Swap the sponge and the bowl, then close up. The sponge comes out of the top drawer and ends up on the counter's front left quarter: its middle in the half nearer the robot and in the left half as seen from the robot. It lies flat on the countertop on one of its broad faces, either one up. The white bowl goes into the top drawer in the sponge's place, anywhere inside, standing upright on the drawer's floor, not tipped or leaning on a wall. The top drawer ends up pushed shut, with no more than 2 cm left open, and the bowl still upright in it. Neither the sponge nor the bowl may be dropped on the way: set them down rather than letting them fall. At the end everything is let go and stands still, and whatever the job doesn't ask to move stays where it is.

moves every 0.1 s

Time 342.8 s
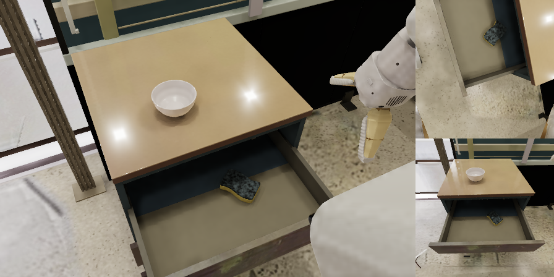C548 R565623369473594521515525404165e615586272

R493513504499505500492
R486526507497511501492
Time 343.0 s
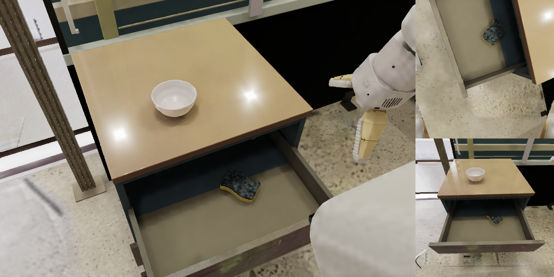C548 R563626370473594522509525403159e615587272

R487525506497509501495
R487525506497509500490
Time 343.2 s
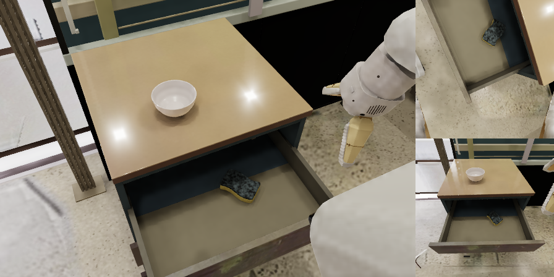C548 R561631371474594521501523403155e614587274

R485528508497511500490
R482532508496511500495
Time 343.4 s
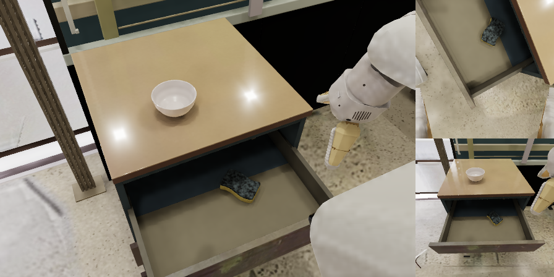C548 R558636373476595522493520402148e614587276

R482532508496511501490
R482533508496511501490
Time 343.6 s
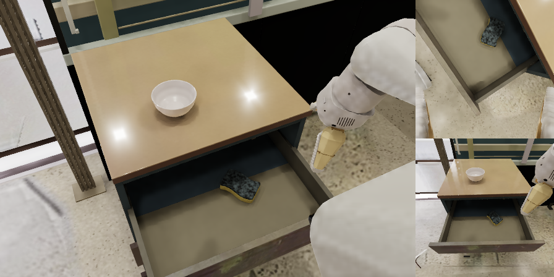C548 R554643375477595521484518403141e613588279

R483533508496511500494
R483533508496512500490
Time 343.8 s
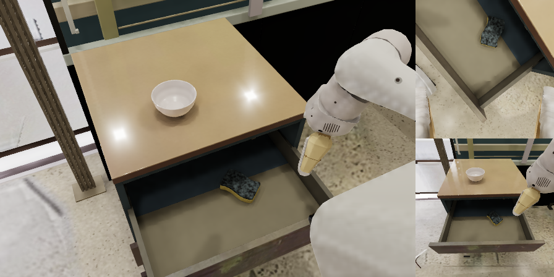C548 R551649377478595521475515404136e611588282

R482533508496512501491
R484531508496511501495
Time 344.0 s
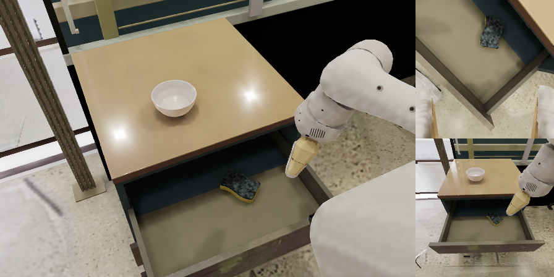C548 R548655378479596520466512407130e610589285

R485531508496512500490
R484532509496513500490
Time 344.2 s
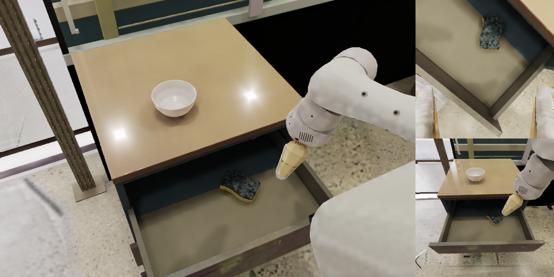C548 R545661380481596520456510411123e609590289

R485529507496511501494
R486529508497508501495
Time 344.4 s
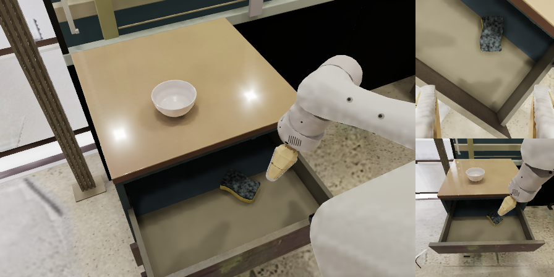C548 R542666382482596519449507414119e607591293

R487532509498506500495
R487531508498505500500
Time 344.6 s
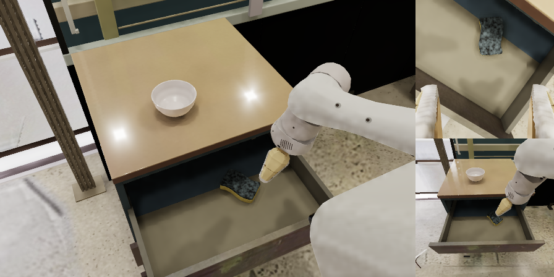C548 R540673384482597519445506416115e605592296

R488531508
R488532510
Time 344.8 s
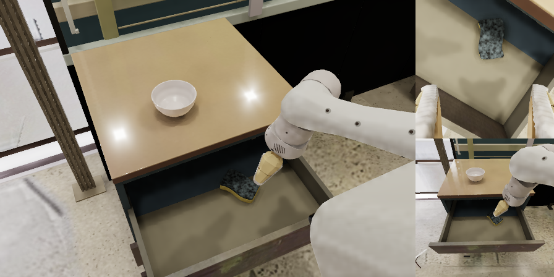C548 R537678386482597519444506417115e604593300

R488535510
R491524506
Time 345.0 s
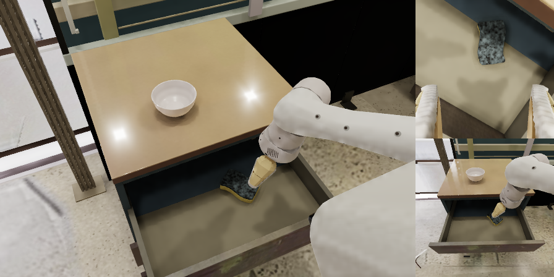C548 R535684388482597518444506417115e602595304

R493525507
R492530511
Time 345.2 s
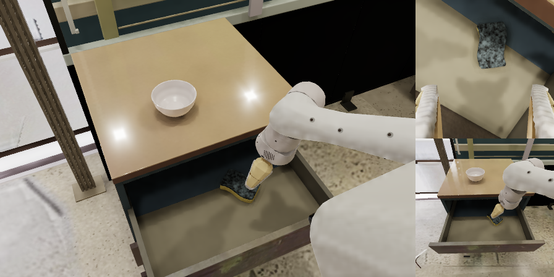C548 R534687389482597519444506417115e601596306

R491535511
R494525507
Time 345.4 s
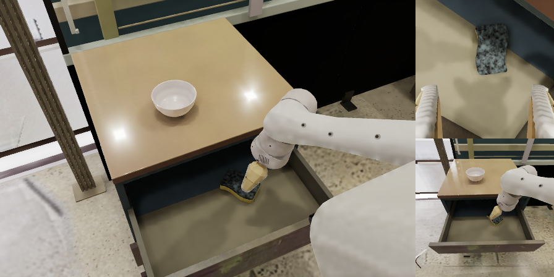C548 R532695392482597518444505417115e599598310

R495520506
R496518507
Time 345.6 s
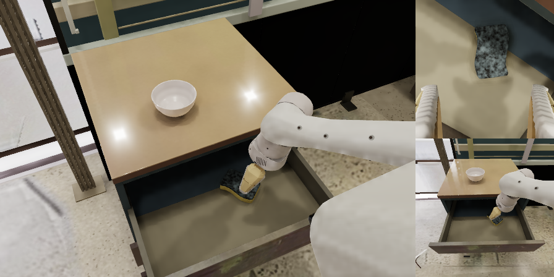C548 R531698393482597518444505417115e598599313

R496518506
R497515505
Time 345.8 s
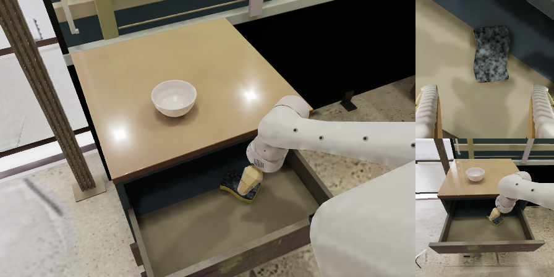C548 R530701394482597518444505417115e597601315

R497512504
R498510503
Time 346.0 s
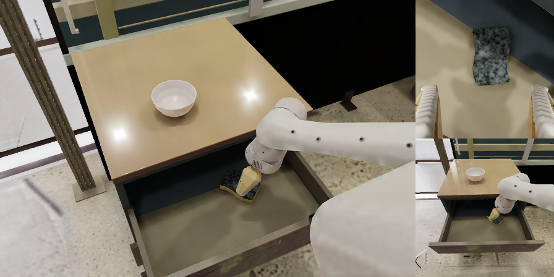C548 R530704395482597518444505417115e596601316

R498508503
R499507503
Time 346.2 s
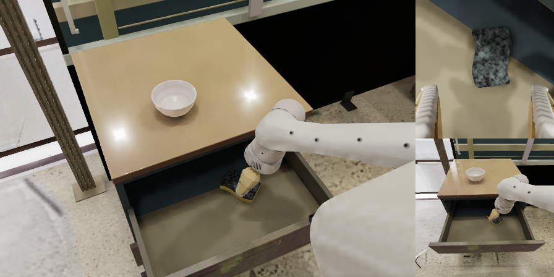C548 R529705395482597518445505417115e595602317

R499506502
R499505502
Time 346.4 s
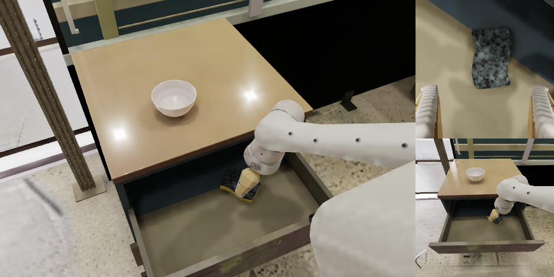C548 R529706395482597518444505417115e595602318

R498506503
R499505502
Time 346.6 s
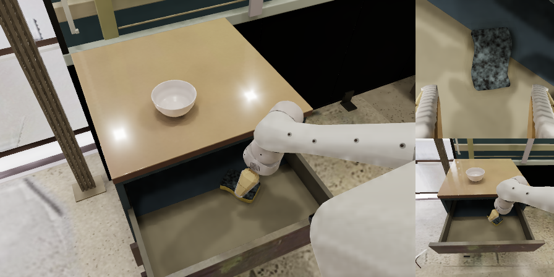C548 R529707396482597518445505417115e595603318

R499503501
hold
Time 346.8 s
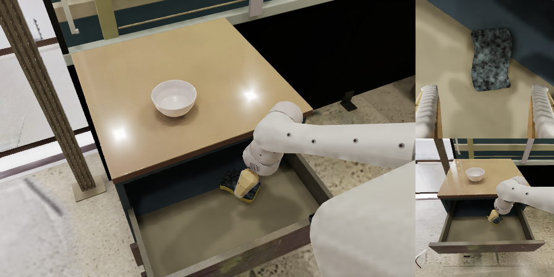C548 R529707396482597518444505417115e595603319

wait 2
R497513505
R495526510
